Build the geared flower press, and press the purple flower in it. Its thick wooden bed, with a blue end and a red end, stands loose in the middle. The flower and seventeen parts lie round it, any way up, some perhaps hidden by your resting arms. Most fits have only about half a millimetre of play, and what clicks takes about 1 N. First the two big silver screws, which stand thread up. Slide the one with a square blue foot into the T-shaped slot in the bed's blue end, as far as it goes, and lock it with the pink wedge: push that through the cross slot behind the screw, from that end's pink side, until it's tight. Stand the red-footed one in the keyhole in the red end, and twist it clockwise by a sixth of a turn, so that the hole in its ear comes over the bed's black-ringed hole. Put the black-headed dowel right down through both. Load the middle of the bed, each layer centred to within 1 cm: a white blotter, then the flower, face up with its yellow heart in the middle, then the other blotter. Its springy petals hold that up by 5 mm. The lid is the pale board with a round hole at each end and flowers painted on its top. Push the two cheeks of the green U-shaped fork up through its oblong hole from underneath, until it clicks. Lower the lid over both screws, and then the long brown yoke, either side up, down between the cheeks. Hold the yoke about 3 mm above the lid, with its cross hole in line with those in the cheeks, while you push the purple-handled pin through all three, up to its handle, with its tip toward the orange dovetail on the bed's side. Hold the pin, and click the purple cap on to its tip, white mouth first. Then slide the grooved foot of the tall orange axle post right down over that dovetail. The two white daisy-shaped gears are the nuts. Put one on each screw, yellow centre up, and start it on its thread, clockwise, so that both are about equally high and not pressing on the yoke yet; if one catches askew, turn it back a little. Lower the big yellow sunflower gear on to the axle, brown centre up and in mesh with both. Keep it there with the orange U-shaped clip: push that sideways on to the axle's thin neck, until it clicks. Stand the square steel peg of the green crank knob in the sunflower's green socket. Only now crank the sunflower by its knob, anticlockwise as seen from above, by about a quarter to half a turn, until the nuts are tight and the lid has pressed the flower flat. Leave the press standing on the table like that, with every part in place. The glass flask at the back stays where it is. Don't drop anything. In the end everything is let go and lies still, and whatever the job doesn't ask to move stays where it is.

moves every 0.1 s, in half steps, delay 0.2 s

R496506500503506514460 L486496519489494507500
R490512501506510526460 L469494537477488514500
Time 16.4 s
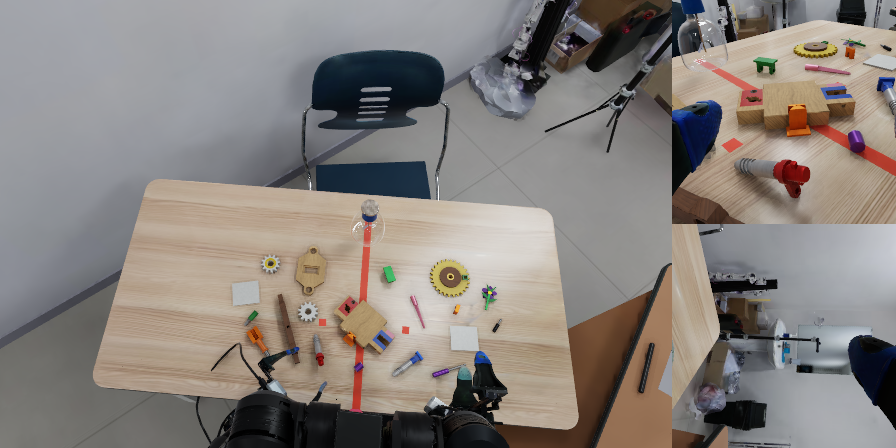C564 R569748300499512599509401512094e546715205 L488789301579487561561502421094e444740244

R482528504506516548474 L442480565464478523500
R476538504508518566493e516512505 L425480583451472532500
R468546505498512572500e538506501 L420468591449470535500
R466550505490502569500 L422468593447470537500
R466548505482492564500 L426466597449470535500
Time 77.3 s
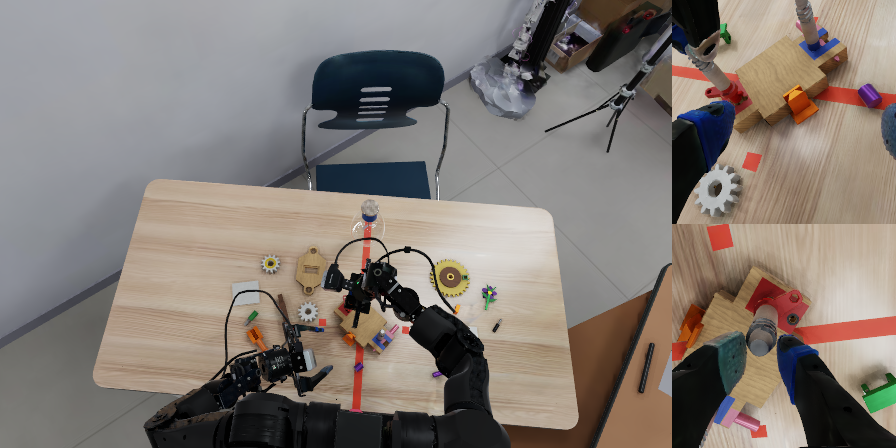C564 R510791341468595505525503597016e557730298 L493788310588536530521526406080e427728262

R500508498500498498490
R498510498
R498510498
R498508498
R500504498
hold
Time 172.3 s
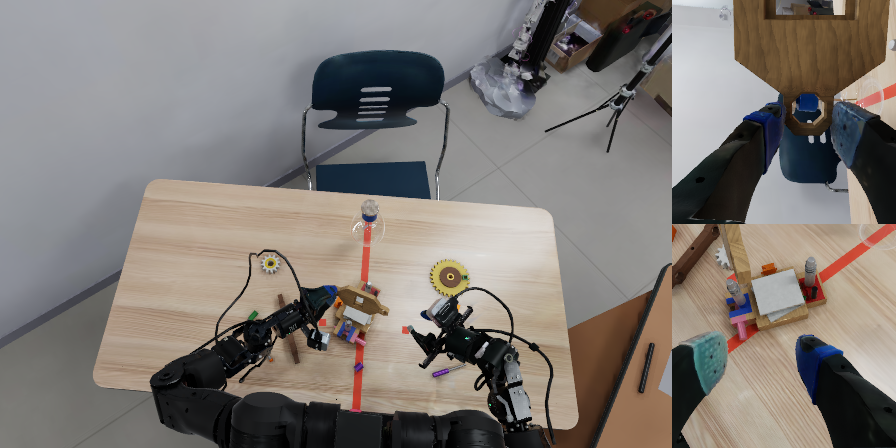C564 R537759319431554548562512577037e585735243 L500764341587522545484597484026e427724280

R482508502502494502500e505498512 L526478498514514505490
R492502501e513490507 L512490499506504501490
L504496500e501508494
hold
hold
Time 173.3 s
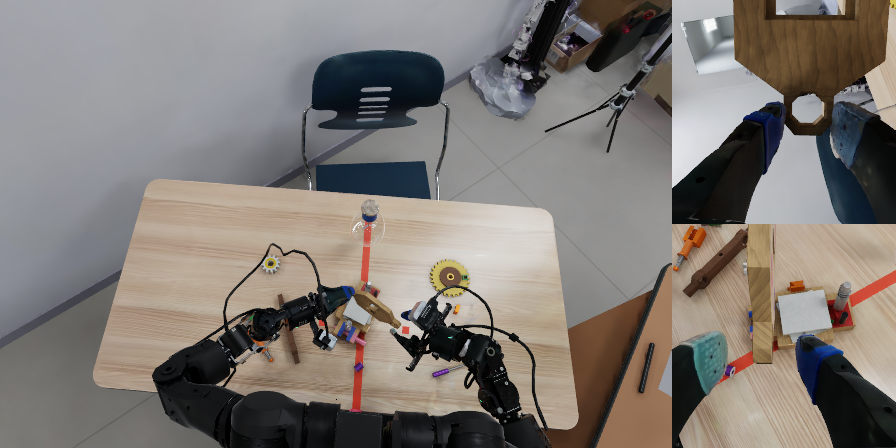C564 R532761319427553544558512581037e585735247 L506758341591522537477597498026e428724282

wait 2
R490512505498500500494
R481520512498498500494
R481518510
R485512509e510494519
R487512509e516490519
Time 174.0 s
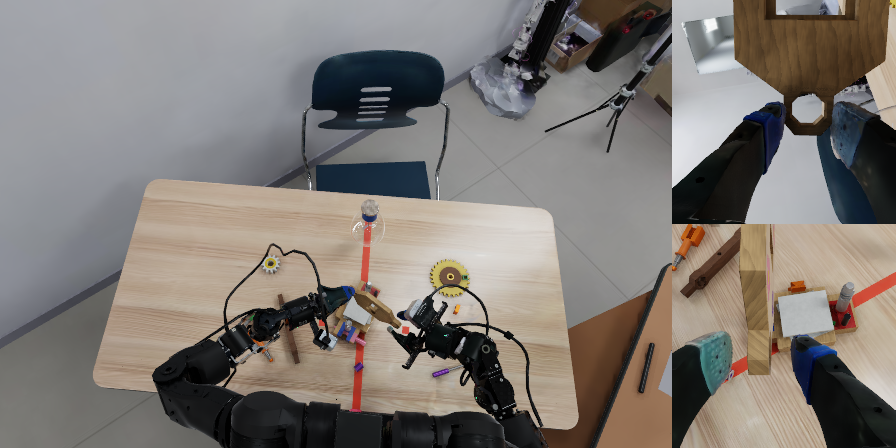C564 R529764321427553543557513581031e584736249 L506758341591521537478597498026e428724282

R491512509
R491508507
R488508505
R488508505e505496514
R489508507e507494515
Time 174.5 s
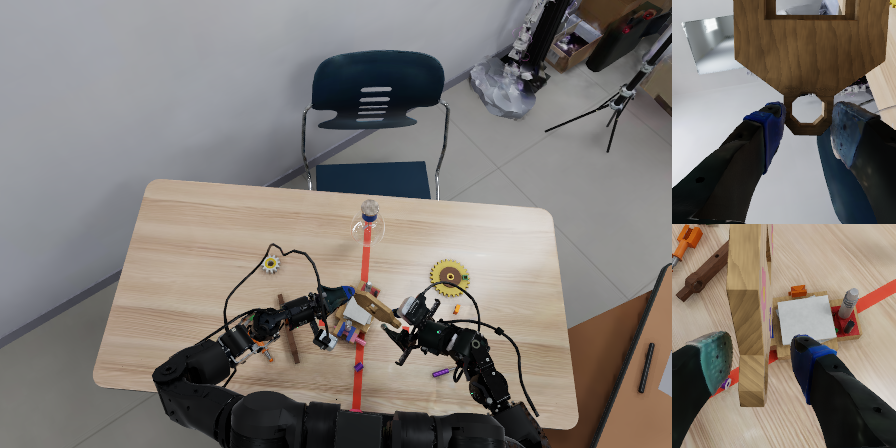C564 R527767323427553543557512581031e585736252 L506758341591521537478597498026e428724282

R494506505
R496502502500500500469
R498500500500500502469
R500500500500500500484
R500500500500500500491
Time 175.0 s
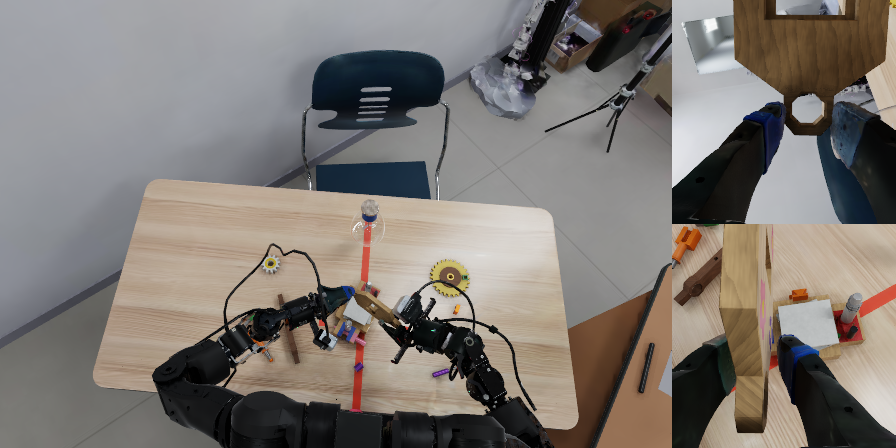C564 R525768324427553543557513581010e585736254 L506758341590522537477597498026e428724282

R500500500500500500491
R500500500500500500491
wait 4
L498502500500500500519
L498500500500500500519
L500502500500500500515
hold
hold
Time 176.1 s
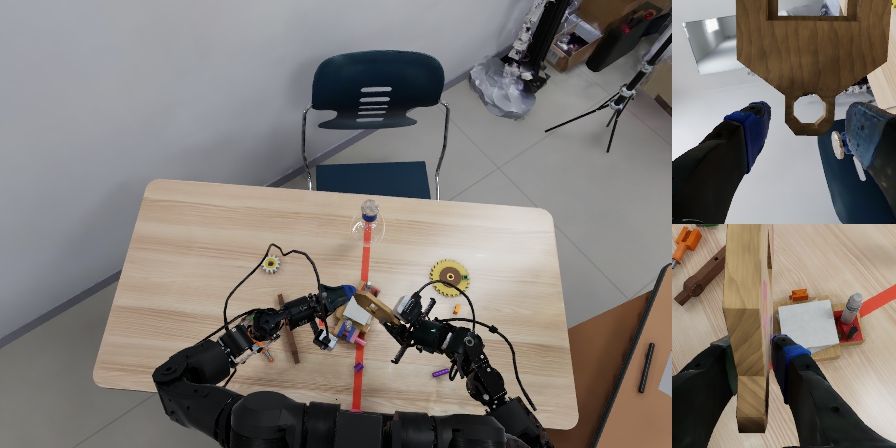C564 R525768324427553543557513581010e585736254 L506758341591521537478597499043e428724282

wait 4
L481496494
L469494489
L467496491
L473496490
L477494490
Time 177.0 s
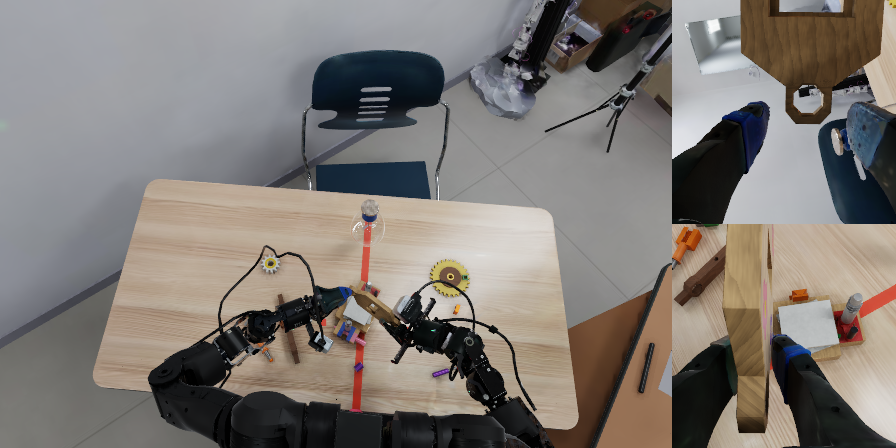C564 R525768324427553543557513581010e585736254 L503757339591521536478598499043e427722280

L479496492
L481496494
L483496493
L485496493
L485496493
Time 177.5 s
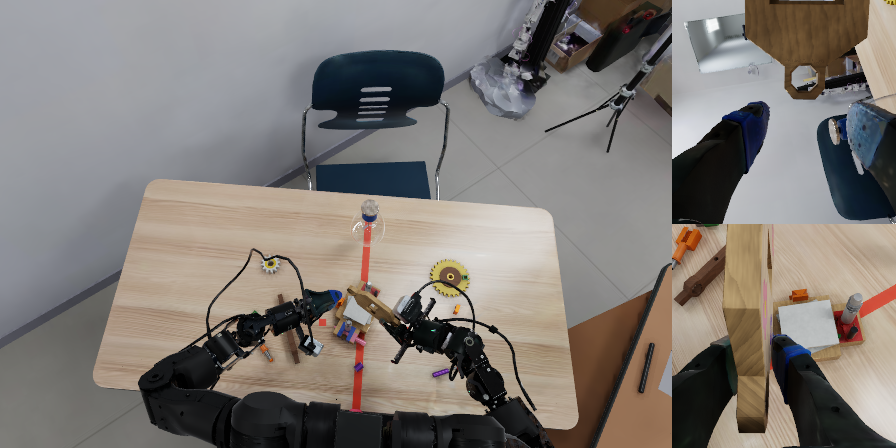C564 R525768324427553543557513581010e585736254 L498757337591521536478598499043e424719278

L488496495
L492498497
hold
hold
hold
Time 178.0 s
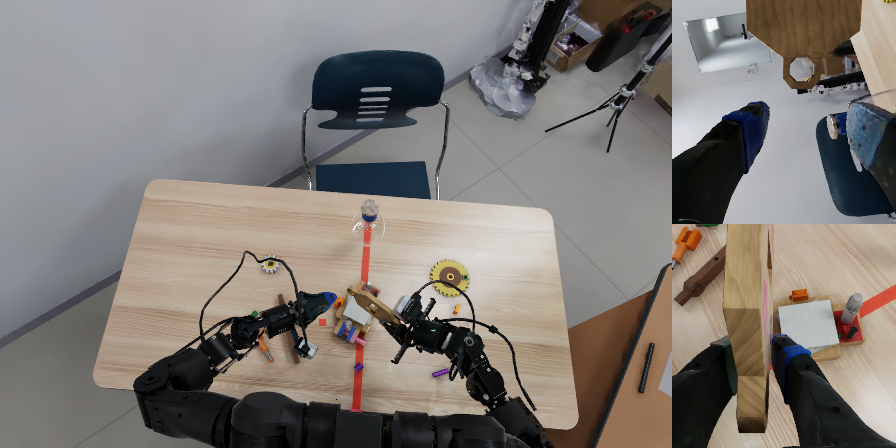C564 R525768324427553543557513581010e585736254 L496757336591521537478597499043e423717277

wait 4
R515500511512502499491 L500502496488494497540
R530502521524504496491 L499504494474488496540
R543500536543506490491 L499506488455480494536
R553496550559506489491 L499506484443474491518
R536492545563496488491e508492499 L502504482437472488507
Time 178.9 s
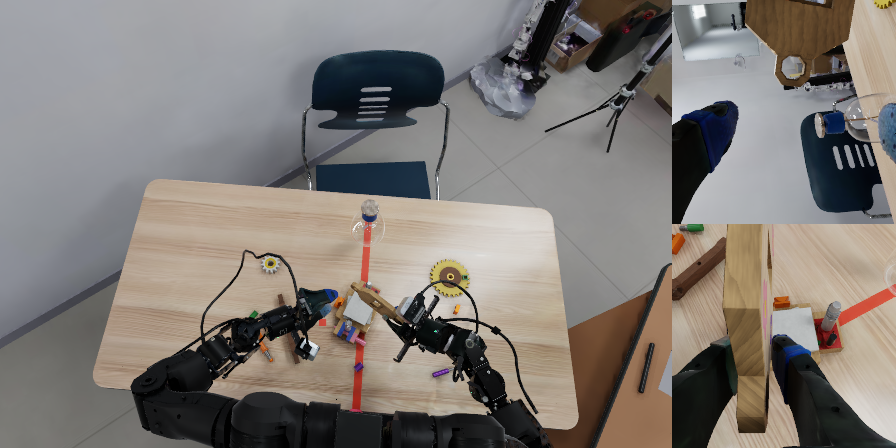C564 R529767329429546554558495581010e586736253 L496757335588525540482596479087e422716276

R522492540563490484491e505496514 L505504484435470488500
R498492524563476480491 L507502485435470488500
R490488521561472481491 L509500487437470488500
R477492510554464479491 L511498487437470488500
R472496504552458477491 L513498485436470486500
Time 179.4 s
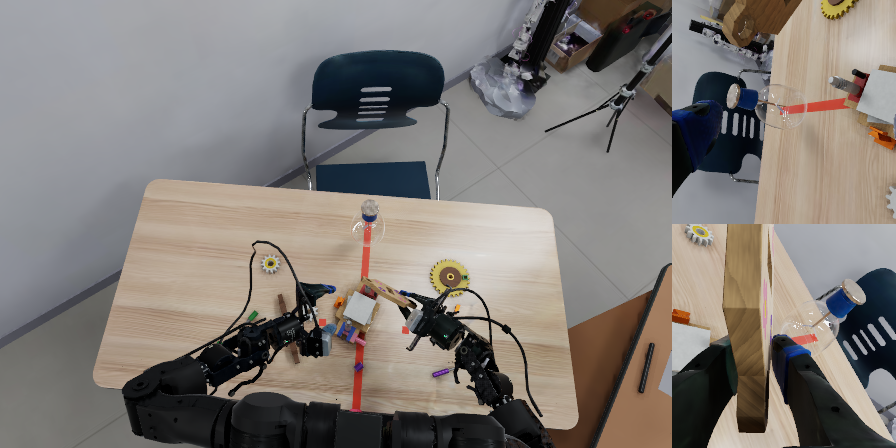C564 R534765339425520563543442569010e586735255 L497760328580542543506566425093e421713274

R467502495546452476491 L513496487436472486500
R465506491542450474491 L511500487436472486500
R463512487538446473491 L513496489436470486500
R463516485534444471491 L513498489436470486500
R464520483527444467491 L513496491438470485500
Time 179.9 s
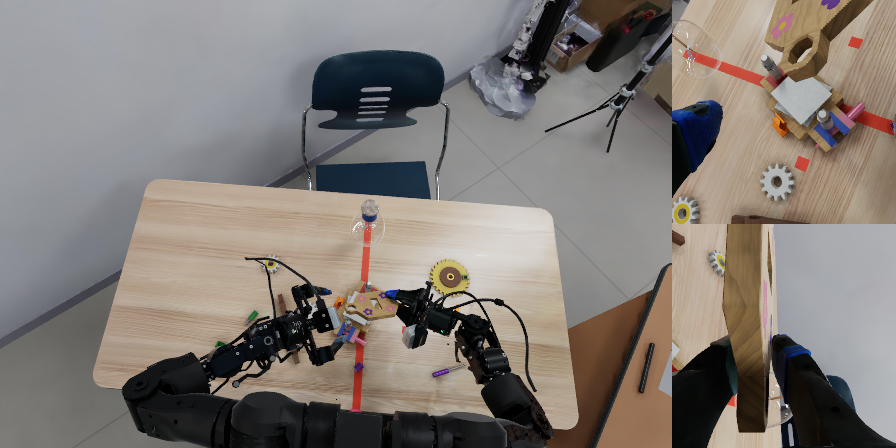C564 R525767337407519532498412548010e584735268 L499761320574558534536509407093e422714276

R462522481523442466491 L511500491437470488500
R471518487516454475491 L516506495447474489500
R479512492510468481491 L522510500457480490500
R492506497505486490491 L524514500471488493500
R496498500 L520514502486494495500
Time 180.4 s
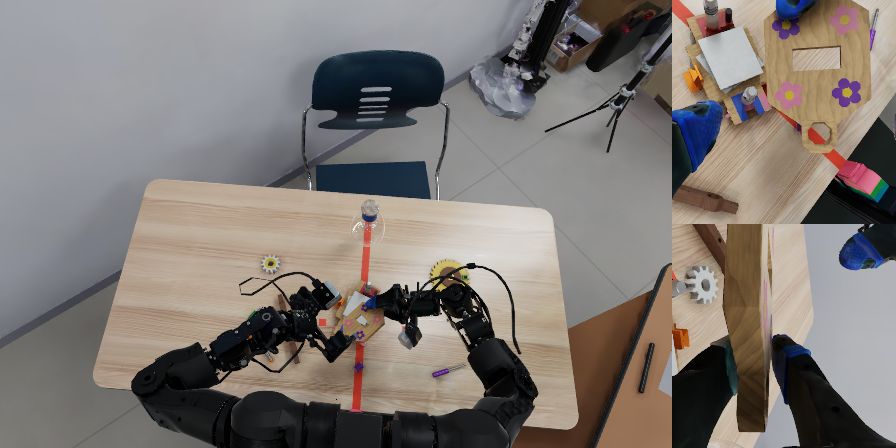C564 R517772333409541496460411523010e580733281 L503760316573565521556460428093e424718280

L514508499494498499500e514526501
L506504499e508518495
L504502498
L502502498
hold
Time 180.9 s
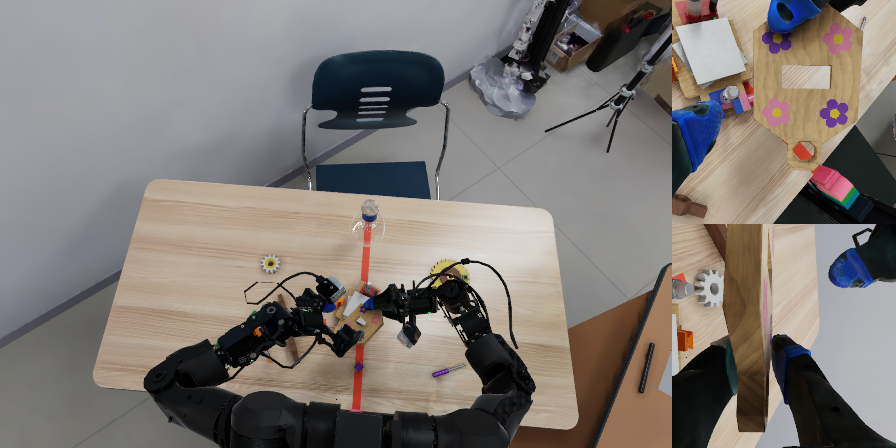C564 R516772333409542495458412521010e579733283 L506761316574565519558455432093e427722281

hold
hold
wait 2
L504506502
L510512503500502498500
L518518502
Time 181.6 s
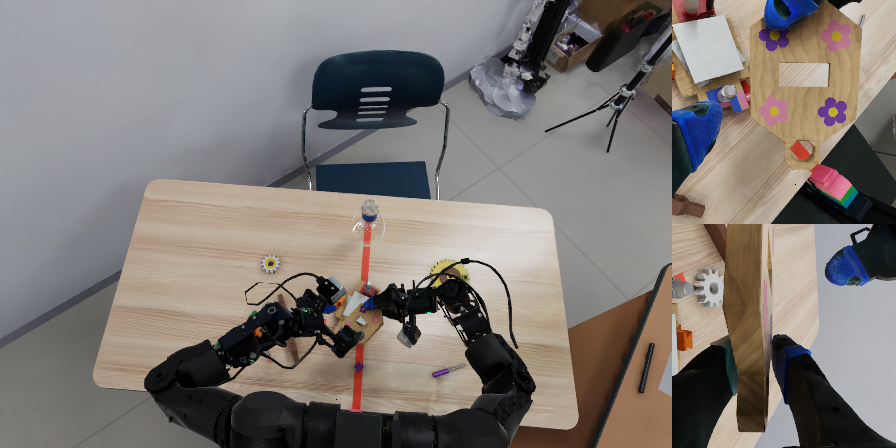C564 R516772333409542495458412521010e579733283 L506762316574565519557455432093e428723281

L522522502
L520518500e520532500
L518514500e520530496
L516514499
L514512499
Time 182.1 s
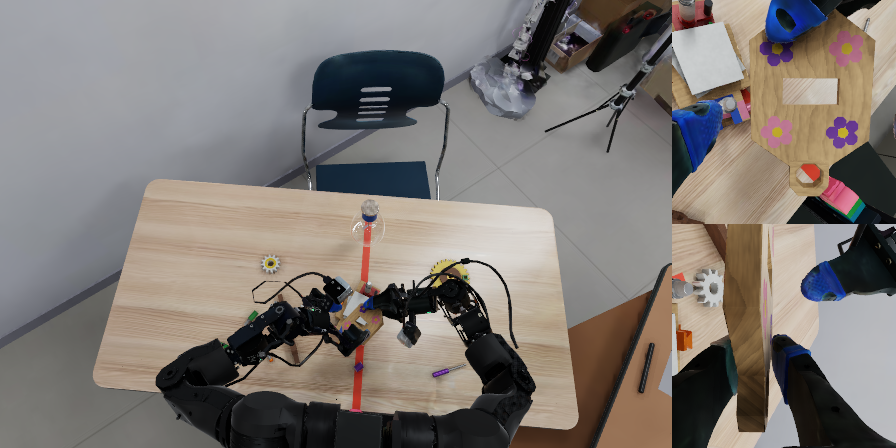C564 R516772333409542495458412521010e579733283 L510766318574564519557455431093e431727282

L510510499
L510510499
L512512499
L512512499e516520497
L508506499498500498460e512516495
